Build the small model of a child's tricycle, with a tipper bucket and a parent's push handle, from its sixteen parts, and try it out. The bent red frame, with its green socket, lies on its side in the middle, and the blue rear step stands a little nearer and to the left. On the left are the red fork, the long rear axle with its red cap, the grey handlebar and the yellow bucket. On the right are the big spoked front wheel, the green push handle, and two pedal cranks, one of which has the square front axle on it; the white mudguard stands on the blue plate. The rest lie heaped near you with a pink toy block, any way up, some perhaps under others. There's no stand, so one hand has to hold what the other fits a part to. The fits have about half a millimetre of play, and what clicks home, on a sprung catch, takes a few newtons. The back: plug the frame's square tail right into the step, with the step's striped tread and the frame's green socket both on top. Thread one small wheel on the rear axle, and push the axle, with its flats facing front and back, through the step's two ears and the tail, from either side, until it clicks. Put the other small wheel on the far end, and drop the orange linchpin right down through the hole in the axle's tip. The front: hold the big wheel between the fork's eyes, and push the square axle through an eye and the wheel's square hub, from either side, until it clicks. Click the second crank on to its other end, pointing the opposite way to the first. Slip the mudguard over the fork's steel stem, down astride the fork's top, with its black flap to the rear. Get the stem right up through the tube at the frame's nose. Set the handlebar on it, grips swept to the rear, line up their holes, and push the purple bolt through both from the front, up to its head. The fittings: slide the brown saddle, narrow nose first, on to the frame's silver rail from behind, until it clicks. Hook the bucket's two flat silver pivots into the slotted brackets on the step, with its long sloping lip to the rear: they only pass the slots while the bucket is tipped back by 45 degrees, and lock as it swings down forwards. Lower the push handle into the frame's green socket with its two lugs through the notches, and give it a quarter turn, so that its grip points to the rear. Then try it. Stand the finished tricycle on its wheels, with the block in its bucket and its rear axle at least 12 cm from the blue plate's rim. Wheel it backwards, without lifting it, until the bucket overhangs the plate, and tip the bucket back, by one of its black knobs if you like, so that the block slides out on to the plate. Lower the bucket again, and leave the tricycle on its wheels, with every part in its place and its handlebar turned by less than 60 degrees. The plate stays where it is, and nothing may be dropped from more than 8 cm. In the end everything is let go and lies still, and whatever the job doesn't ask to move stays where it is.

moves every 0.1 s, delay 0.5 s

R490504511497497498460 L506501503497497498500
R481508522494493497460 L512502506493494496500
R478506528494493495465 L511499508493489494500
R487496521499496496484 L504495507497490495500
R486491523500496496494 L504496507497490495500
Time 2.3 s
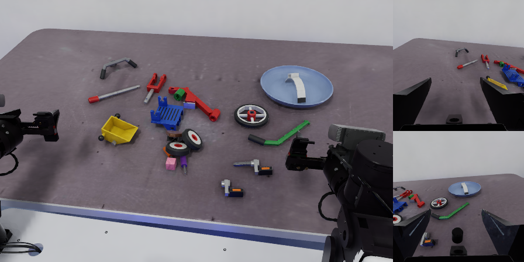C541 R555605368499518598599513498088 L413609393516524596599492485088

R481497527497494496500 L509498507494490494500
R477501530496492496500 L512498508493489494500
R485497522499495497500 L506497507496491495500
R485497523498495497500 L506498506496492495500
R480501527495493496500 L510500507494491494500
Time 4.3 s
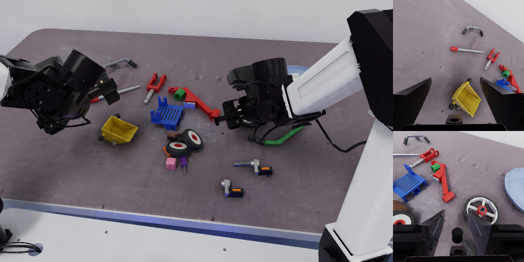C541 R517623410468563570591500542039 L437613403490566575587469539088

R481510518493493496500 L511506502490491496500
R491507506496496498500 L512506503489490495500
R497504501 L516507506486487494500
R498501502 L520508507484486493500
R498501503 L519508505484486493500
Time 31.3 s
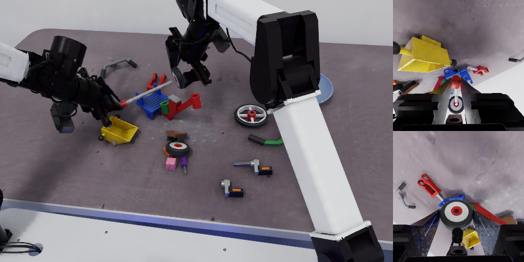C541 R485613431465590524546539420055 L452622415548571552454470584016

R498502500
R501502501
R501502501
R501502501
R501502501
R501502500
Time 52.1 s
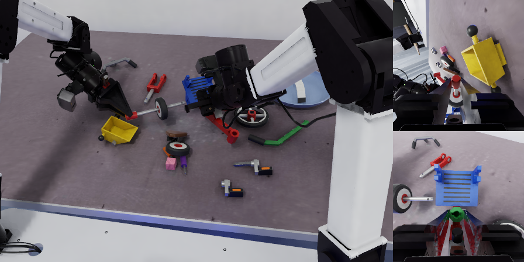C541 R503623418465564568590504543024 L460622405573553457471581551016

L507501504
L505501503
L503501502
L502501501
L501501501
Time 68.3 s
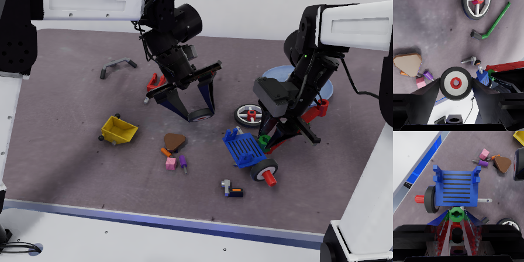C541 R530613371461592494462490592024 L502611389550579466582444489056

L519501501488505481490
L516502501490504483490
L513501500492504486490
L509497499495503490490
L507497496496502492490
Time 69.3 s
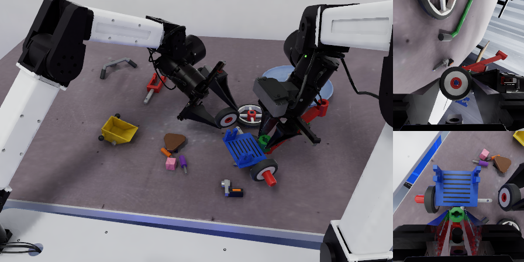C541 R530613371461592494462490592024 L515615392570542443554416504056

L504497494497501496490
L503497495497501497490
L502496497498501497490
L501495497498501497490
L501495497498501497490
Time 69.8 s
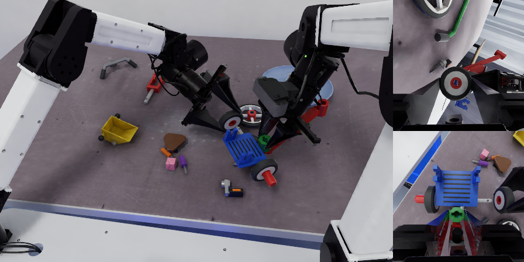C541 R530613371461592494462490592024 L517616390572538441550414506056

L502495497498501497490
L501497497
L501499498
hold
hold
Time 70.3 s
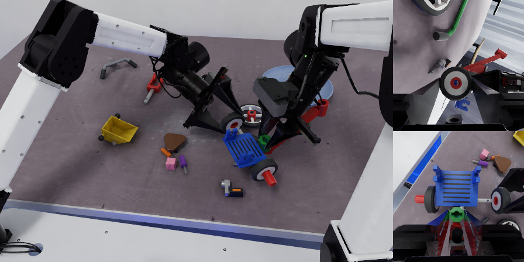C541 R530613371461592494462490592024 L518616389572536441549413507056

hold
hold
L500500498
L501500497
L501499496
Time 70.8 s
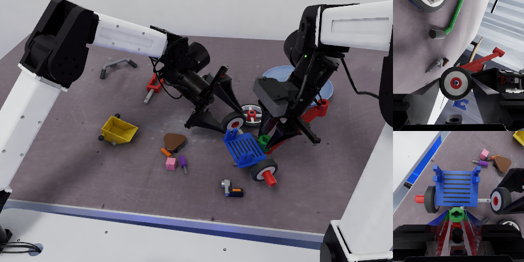C541 R530613371461592494462490592024 L518616388572534440548412508056

L502497496501500500490
L502497495
L502499495
L503500493
L504500492
L505500491
L505501492
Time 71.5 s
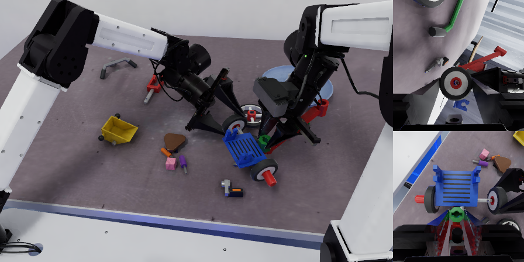C541 R530613371461592494462490592024 L519616386572534439548412508056

L503501496
L503500497
L502501497
L503501496
L503501496
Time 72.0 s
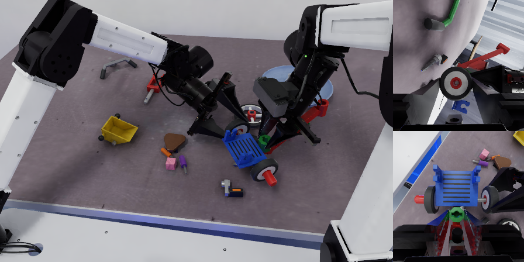C541 R530613371461592494462490592024 L520616382572533439548412508056

L503501495
L502500498
hold
hold
hold
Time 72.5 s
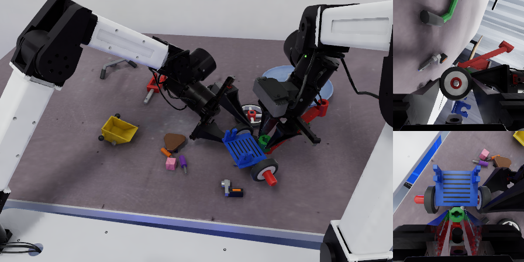C541 R530613371461592494462490592024 L521617379572533439548412508056

L501500501502500501516
L500500501502500500516
L500500500501500500511
hold
hold
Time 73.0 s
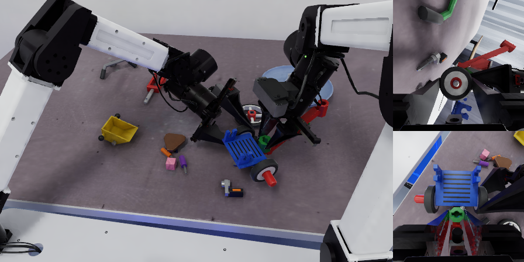C541 R530613371461592494462490592024 L522617379572534440548413508056

hold
hold
hold
hold
hold
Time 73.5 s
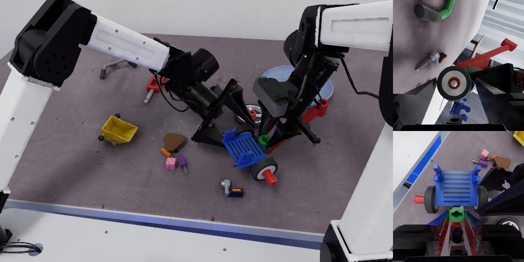C541 R530613371461592494462490592024 L521617379572535440548413507070

L489495509500500500505
L478491518500500500505
L473493519504499506500
L475498512508499512500
L479504506511500516500
L480506504511500517500
L480508504511499518500
L480508505511498518500
L481507506512498517500
L481507506512498517500
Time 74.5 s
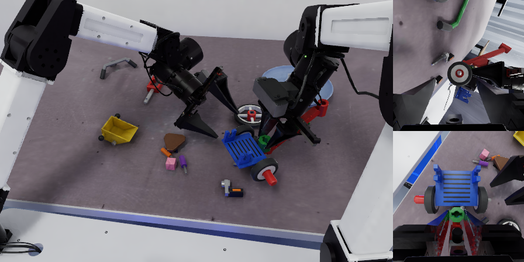C541 R530613371461592494462490592023 L511615386567552446560420498074

L481507506511498518500
L480507506511498519500
L480506505511498519500
L480506506511497518500
L480506506512497518500
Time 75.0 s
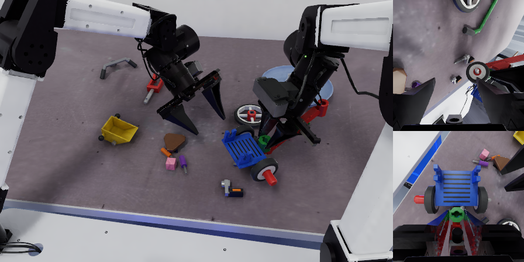C541 R530613371461592494462490592023 L503618389553575459577438486074

L479506506512497518500
L480505506511497517500
L483505505509497515500
L485504504507497512500
L491502502504498508500
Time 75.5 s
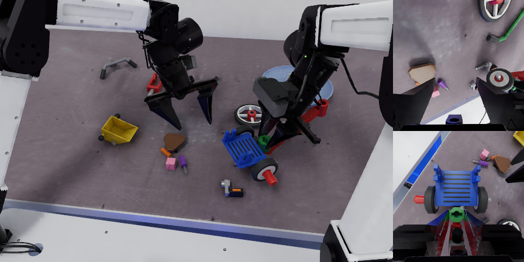C541 R530613371461592494462490592023 L494620393531592477591464478074

L492501501504498507500
L492502501504498507500
L491502502505498508500
L490502502505498508500
L489503501504498508500
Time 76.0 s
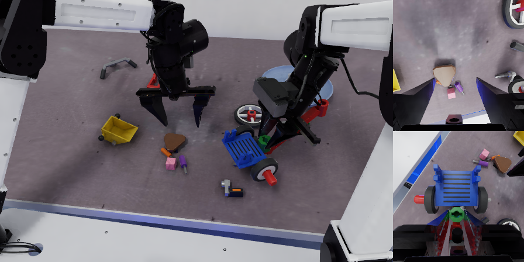C541 R530613371461592494462490592023 L488622395512599491596486476074

L492502500502498506500
L495501499501499504500
L497500499
hold
hold
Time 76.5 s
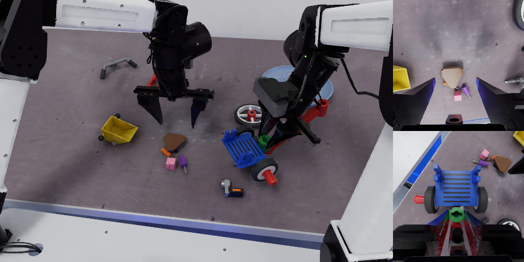C541 R530613371461592494462490592023 L485623397503600499597497476074

hold
hold
hold
hold
hold
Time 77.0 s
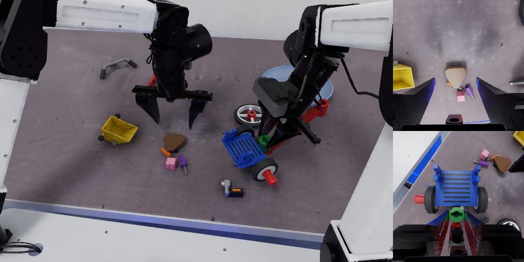C541 R530613371461592494462490592023 L484623397501600500597499476074

L501510500500499501500
L501517500
L501520500500498502500
L501514501
L501511501
L500510501
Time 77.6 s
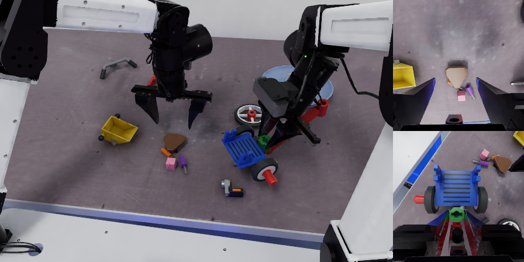C541 R530613371461592494462490592023 L484623396499600500597501477074

L500510500
L500509500
L500509501
L500509501
L500507501
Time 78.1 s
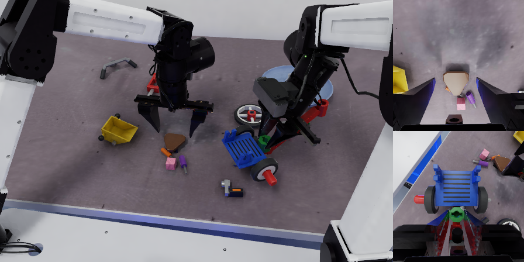C541 R530613371461592494462490592023 L484630396498600500598502478074

L500504501
L499502501
hold
hold
hold
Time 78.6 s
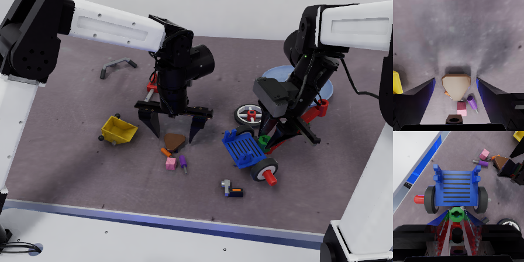C541 R530613371461592494462490592023 L484634396497600499598503478074

hold
L500501500500500500462
L500500500500500500462
L500500500500500500476
L500500500500500500488
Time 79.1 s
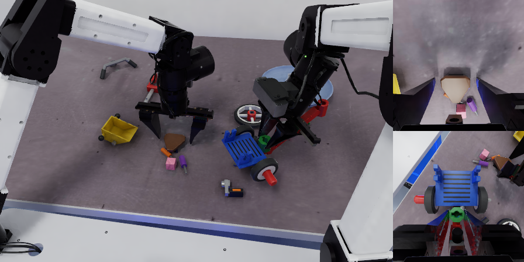C541 R530613371461592494462490592023 L484634396497600500598502479074

L500500500500500500488
L500500500500500500488
hold
hold
hold
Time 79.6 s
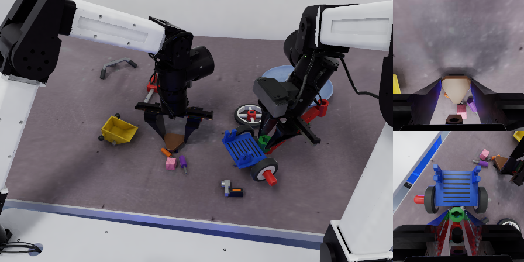C541 R530613371461592494462490592023 L484634396497600500598502479050

hold
L499485499
L498469498500502500490
L489467488500509500490
L481473478500516500490
L485487483499513501490
L486493483500514500490
L482496478500518500490
L479497475500521499490
L480501475500522499490
L482507478500520498490
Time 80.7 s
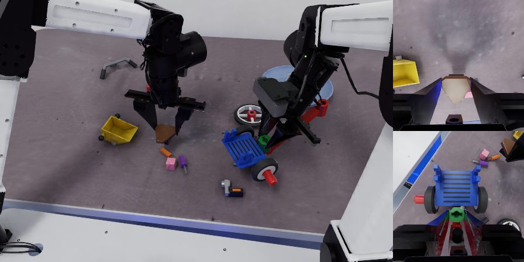C541 R530613371461592494462490592023 L478624391497600500594503466050

L486509481500518498490
L490508485501514498490
L496503491501509498490
L500505496501505498490
L501508499500504498490
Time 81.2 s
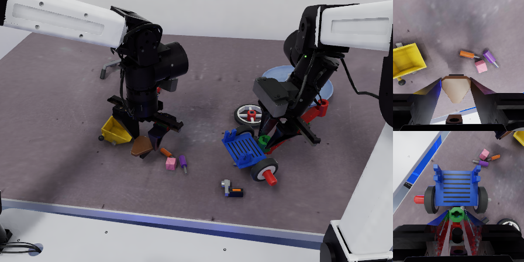C541 R530613371461592494462490592023 L466626379495600499580503440050

L500509498500503499490
L501508498
L501507498500502499490
L502504499
L502504499
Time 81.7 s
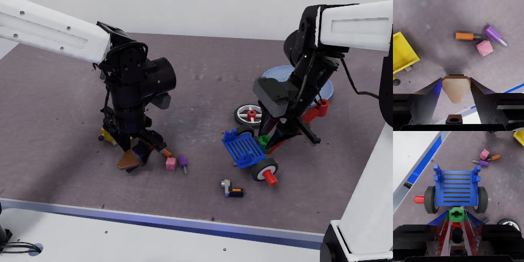C541 R530613371461592494462490592023 L464629375496600500573503432050

L502506499
L501507499
L502504499
L502500500
L502500500
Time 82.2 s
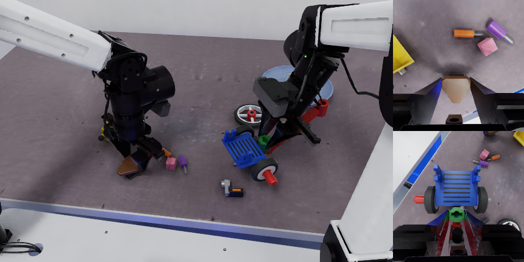C541 R530613371461592494462490592023 L463633375497600500572503430050

L502500500
L502500500
L502500500
L502500500
L502500499
L502500500
L502500500
hold
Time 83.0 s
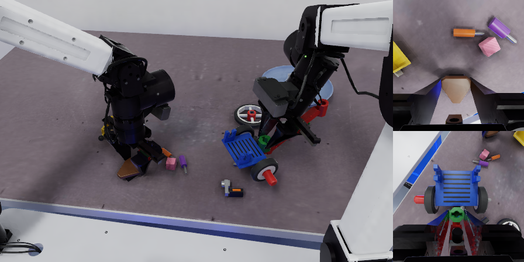C541 R530613371461592494462490592023 L463634375496600500571503430050

hold
L501500500500500499514
L501500500500500499514
L500500499500500500510
L498499498
L497499498
L498499499
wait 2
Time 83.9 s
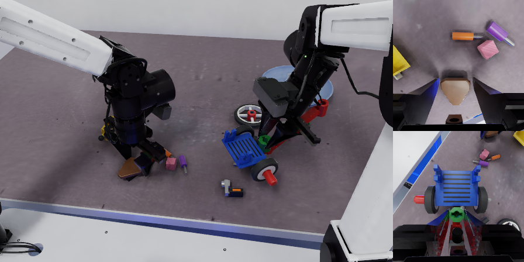C541 R530613371461592494462490592023 L464635375498600501571502430062

hold
hold
hold
L500491500
L500483500
L500478500
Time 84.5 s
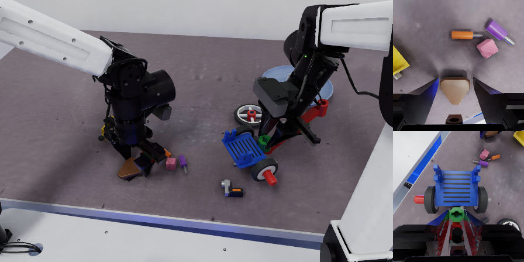C541 R530613371461592494462490592023 L464634375498600501571502430062

L499478499
L499487499
L499495499
hold
hold
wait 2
